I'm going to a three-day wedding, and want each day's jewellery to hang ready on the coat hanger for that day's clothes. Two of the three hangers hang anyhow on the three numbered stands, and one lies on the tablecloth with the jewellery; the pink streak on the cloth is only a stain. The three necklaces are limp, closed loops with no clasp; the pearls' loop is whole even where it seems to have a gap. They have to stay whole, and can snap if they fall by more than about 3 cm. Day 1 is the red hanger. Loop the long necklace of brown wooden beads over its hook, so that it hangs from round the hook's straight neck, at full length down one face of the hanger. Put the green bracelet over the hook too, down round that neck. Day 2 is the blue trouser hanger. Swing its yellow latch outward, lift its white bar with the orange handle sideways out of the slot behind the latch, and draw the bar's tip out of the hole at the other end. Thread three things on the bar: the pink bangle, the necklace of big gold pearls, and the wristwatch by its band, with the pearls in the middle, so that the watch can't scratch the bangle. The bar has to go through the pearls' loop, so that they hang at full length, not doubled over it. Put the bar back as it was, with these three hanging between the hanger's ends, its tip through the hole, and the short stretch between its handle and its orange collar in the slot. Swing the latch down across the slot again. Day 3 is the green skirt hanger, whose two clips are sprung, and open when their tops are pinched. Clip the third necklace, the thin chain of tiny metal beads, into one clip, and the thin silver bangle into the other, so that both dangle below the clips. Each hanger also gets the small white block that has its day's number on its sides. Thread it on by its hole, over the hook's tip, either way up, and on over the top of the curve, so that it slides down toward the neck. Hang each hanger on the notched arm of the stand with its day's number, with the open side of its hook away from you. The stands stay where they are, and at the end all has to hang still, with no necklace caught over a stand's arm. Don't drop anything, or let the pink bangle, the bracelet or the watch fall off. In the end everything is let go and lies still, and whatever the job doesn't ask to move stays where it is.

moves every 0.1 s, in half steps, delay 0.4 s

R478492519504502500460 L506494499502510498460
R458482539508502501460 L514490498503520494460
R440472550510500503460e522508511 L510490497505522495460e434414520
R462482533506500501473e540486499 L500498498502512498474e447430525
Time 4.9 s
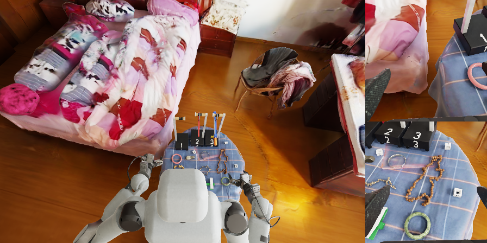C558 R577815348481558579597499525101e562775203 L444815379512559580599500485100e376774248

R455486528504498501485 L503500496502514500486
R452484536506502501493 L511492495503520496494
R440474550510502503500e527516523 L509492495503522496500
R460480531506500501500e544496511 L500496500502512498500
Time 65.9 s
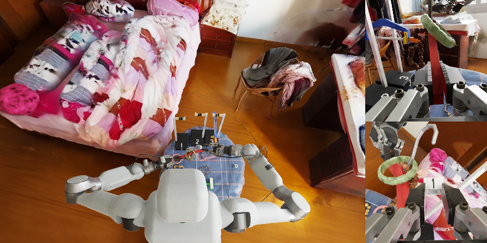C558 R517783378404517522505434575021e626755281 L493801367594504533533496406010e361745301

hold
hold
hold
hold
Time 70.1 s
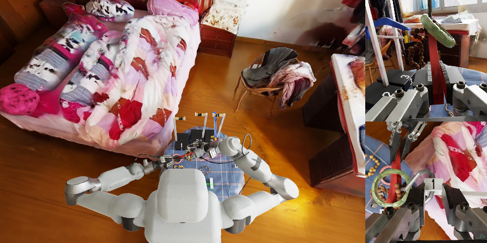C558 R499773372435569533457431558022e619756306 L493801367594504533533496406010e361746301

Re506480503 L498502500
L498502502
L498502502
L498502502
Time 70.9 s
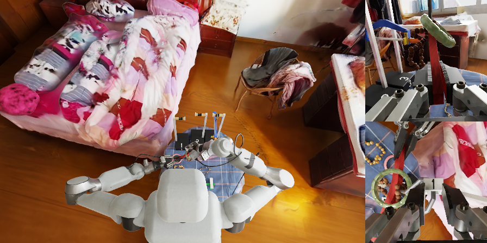C558 R498774371445575536447435555022e616752314 L493801367594504533533496406010e361746301

hold
R500500500500500500516
R500500500500500500516
R500500500500500500512
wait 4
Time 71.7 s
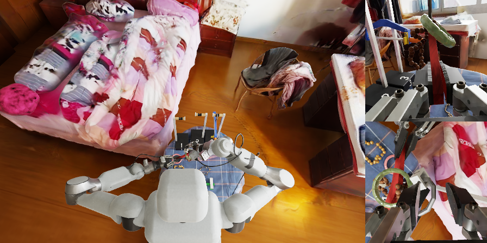C558 R498774371445575536447435555037e616752314 L493801368594504533533496406010e361746301

R519478490
R536454479500502502500
R544438482
R529458488e529458470
R528474513503512512500e535464443
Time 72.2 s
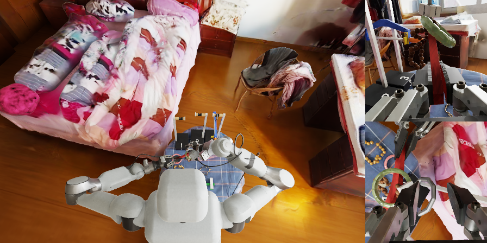C558 R500772369445576535447436556037e618750312 L493801368594504533533496406010e361746301

R538486530501524522500 Le501510488
R541500539499528524500 Le501512488
R533508542501528524500
R529516539499528526500 L493498505498484500491
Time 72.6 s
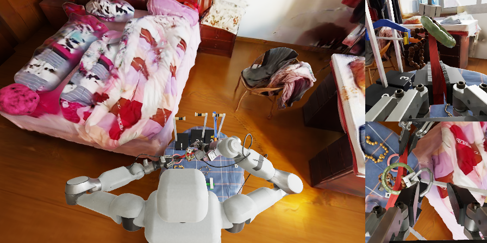C558 R506764369443573539453433557037e623745304 L493801368594504533533496406010e361746300

R528518535497528527500 L486490514498468502490
R528522533497528525500 L485484508496464502491
R528522531499528524500 L489482507496464500491
R529524527499526526500 L489482507496464500490
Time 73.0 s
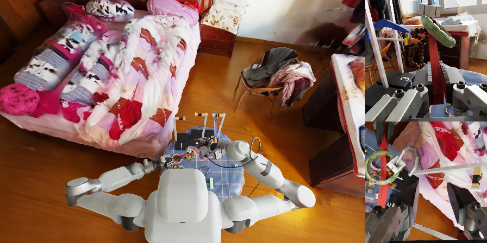C558 R512763378440561552479425563037e629740289 L492800370593504538538496407010e360747298

R527524525497526527500 L491482505494464501490e499514478
R529528523497526527500 L491480507496464500490e502522482
R527528519497526527500 L491478509496464499491
R526532517497526527500 L493478509496464499490
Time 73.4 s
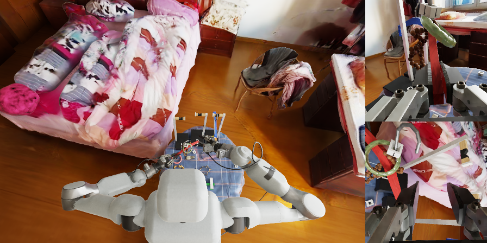C558 R518766385440548564507424564037e632734278 L488797375578507562562496422010e359746294

R524530517497526527500 L493478509496464500490
R524532515495526527500 L495478509498464500491
R524530515497524527500 L495478511498466500490
R522530513497524529500 L495480511496466500490
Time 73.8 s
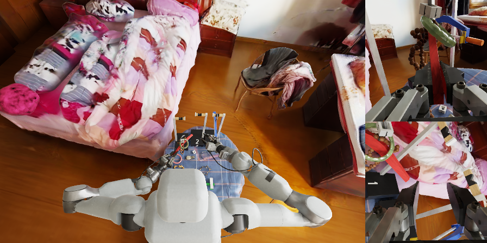C558 R525769392447535577538428559037e633729273 L484794379555510583584495446010e361752293

R526532515497526529500 L492478515498464500490
R526534513497526529500 L501482506500480498490
R526534513497526529500e492560497 L506492499e513524494
R526534513497526529500e487570494 Le503508488
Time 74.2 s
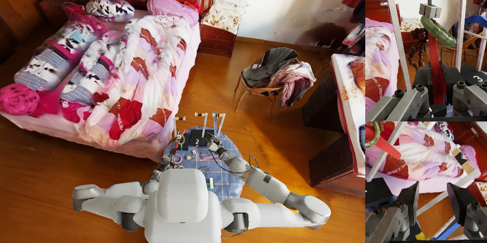C558 R529773396455527585558437551037e632732273 L481791383533513593594496467010e366762296

R528530515500526530500
R530530512500526530500
R530532510500526530500
R527536509497526529500
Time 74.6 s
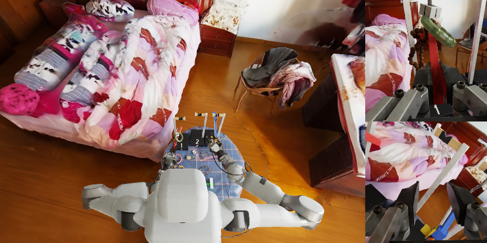C558 R535778399467520592578451538037e631741273 L481789384525513596597495475010e371769298

R527536509497526529500
R525532507499524528500
R523530505499520524500
R519526504498516518500
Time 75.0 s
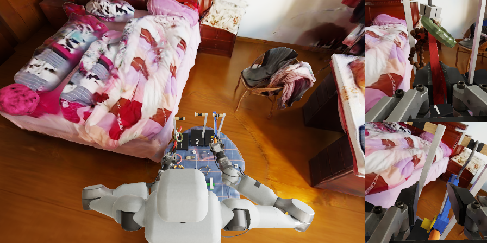C558 R541783402482514597593469522037e627754272 L481789383525513596597495475010e371770298

R510514503499510510500e483532490
R508512503499508508500e483530492
R511510505501510508500
R513510504501510510500
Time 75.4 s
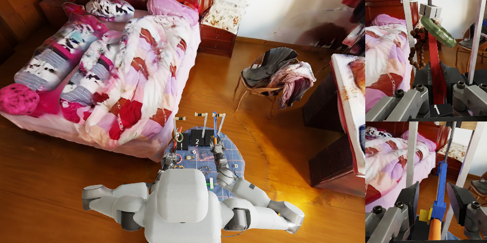C558 R546787403494512599599485508037e622765270 L481789383525513596597495475010e371770298

R510510503499508510500
R510512503499508510500
R510508503501508510500
R508508501501506506500
